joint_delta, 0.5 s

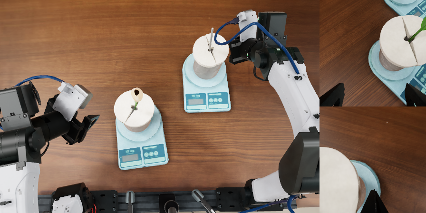R joints 1 97 74 -28 -13 -11, 450 -209 168, 61 22 -76, 29 -96 -5, 0. L joints 11 55 58 -64 33 43, 227 203 232, 50 -47 -73, -66 -75 4, 60. Camera 29 29 889, 30 -2 -95, -2 -100 1

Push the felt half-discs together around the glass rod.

R445329457391472472500 L500500500500500500501
